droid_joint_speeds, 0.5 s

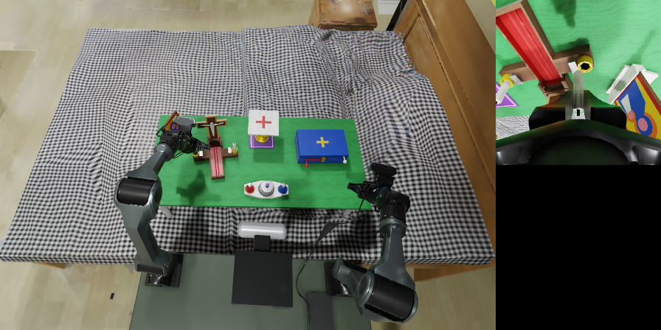R joints -20 67 -41 6 39 -7, 268 -377 457, 51 -12 -85, 28 96 3, 29. L joints -5 109 -72 -4 33 4, 444 245 390, 44 -9 -89, 12 99 -4, 12. Camera -138 21 1347, 47 1 -88, 5 -100 2

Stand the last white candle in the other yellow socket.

[0.00, 0.01, 0.00, 0.01, 0.01, -0.02, 0.66, 0.00, 0.00, 0.01, 0.00, -0.02, 0.01, 0.93]
